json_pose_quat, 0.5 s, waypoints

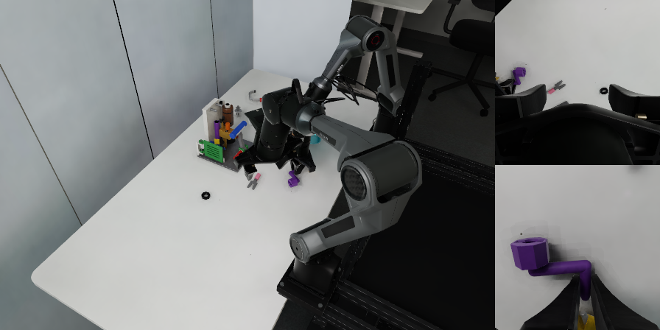R 198 -65 18, 1 1 -100, 82 -58 0, 11. L 185 189 237, 22 -13 -97, 53 85 0, 77. Camera -106 758 851, 37 -63 -69, -86 -51 0
{"right": {"position": [0.198, -0.065, 0.018], "rotation": [0.000, -0.888, -0.460, -0.006], "gripper": 0.011}, "left": {"position": [0.185, 0.189, 0.237], "rotation": [0.123, 0.274, 0.953, -0.034], "gripper": 0.077}}

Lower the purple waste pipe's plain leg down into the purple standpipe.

{"right": {"position": [0.240, -0.058, 0.070], "rotation": [0.007, -0.869, -0.479, -0.125], "gripper": 0.000}, "left": {"rotation": [0.124, 0.274, 0.953, -0.035]}}
